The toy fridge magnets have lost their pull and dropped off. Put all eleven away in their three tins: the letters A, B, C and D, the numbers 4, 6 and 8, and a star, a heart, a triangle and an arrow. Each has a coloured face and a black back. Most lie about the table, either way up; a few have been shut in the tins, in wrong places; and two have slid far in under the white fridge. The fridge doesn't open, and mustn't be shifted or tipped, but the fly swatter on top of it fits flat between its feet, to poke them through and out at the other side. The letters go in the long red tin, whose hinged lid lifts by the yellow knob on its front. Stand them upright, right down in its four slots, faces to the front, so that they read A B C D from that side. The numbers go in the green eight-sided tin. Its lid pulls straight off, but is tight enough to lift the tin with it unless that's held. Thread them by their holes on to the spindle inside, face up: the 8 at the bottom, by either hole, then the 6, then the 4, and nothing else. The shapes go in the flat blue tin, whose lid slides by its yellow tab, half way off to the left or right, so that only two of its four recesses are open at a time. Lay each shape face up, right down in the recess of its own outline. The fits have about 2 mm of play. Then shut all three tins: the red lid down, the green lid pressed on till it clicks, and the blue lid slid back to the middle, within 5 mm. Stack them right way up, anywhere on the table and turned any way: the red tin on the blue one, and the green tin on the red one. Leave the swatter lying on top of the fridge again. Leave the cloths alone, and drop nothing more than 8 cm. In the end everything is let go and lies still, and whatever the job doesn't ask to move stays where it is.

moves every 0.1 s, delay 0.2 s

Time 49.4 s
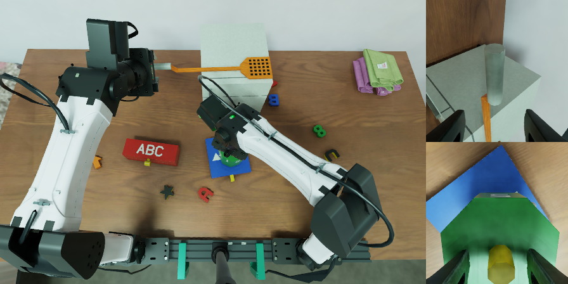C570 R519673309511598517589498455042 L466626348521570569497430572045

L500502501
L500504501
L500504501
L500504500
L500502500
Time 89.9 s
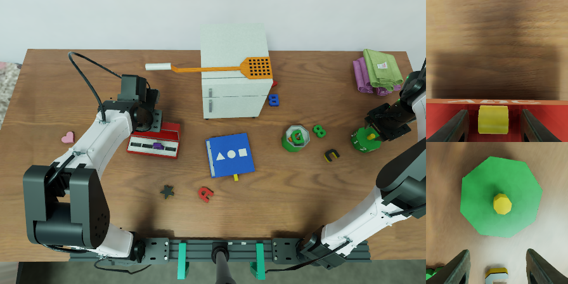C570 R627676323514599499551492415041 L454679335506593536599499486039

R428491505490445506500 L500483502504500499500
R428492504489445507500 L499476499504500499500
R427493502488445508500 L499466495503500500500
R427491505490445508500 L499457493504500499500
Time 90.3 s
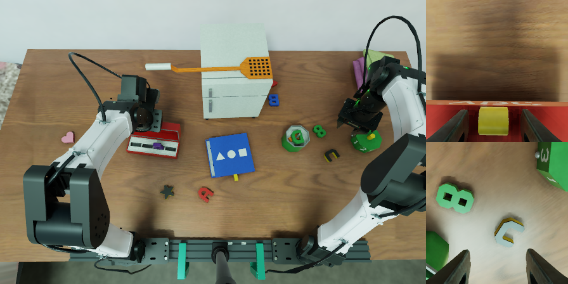C570 R603673324509599492589489456041 L454678334506593536599499486039

R436495510493452507500 L499459486506499499500
R444502509493459507500 L500462479508499499500
R466513507494475505500 L514474470505495499500
R483522505496487503500 L528489462500491499500
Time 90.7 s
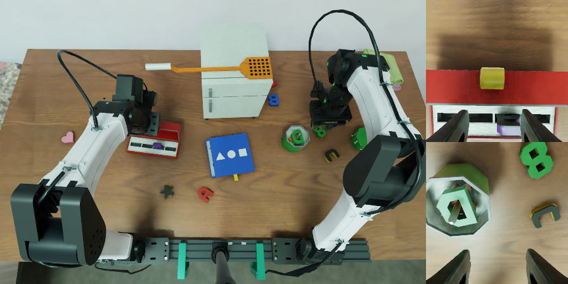C570 R581669324508599485599493509041 L454669326506593536599499487039

R494519504497494502500 L549497464498487498500
R495516501497496501500 L559500467497482498500
R495514500496497501500 L565500469497480498500
R495514499496497501500 L565501469497479499500
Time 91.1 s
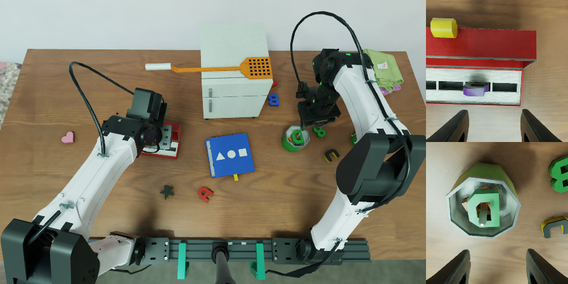C570 R579670325507599485599495514041 L470669314505595532599499489039

R495514499496497501500 L566501472497479499500
R495514499496497501500 L569498477499479498500
R496512500497497500500 L572496479500479497500
R496507500498498500500 L573497477499480497500
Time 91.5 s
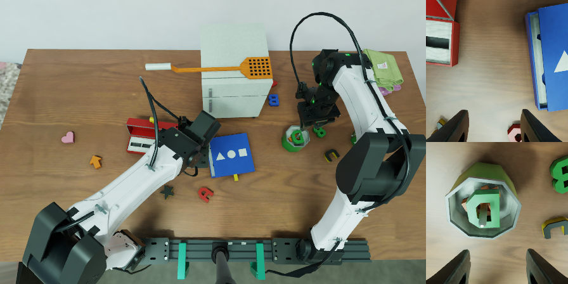C570 R579673325507598483599496515041 L496673298498597523600502501039

R498502500 L569501479499483497500
L563504481499485496500
L540508491501490497500
L521510499502494498500
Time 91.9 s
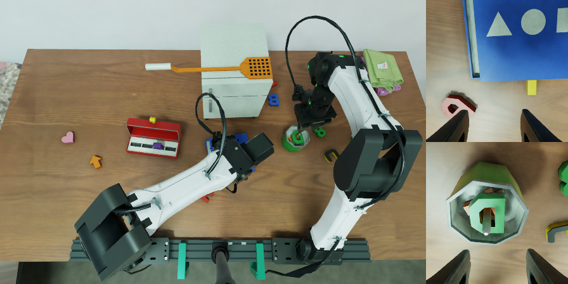C570 R578674325507598482599496517041 L516675290495598519599503511039

L509504505502497498500
L506500505502498498500
L504498504
L504498504
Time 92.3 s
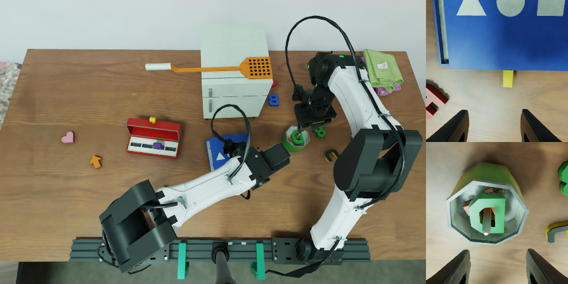C570 R578674325507598482599496517041 L520678288495598519599502515039

L503498504
L503498504
L503498504
L503498503
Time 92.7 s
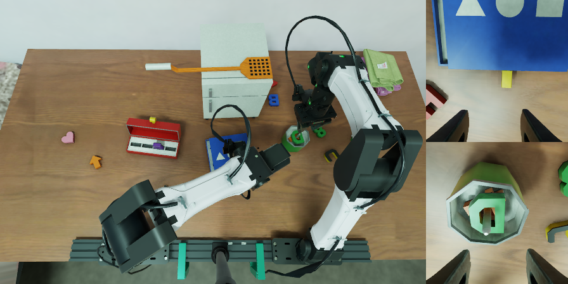C570 R578674325507598482599496517041 L520678288495598519599502516039

L502498503
L503497503
L503497503
L502498502
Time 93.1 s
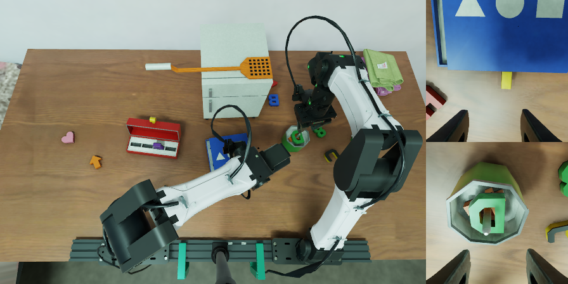C570 R578674325507598482599496517041 L520679289495598519599502516039

hold
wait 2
L502508500499501501500
L504517500499502502500
L503523500
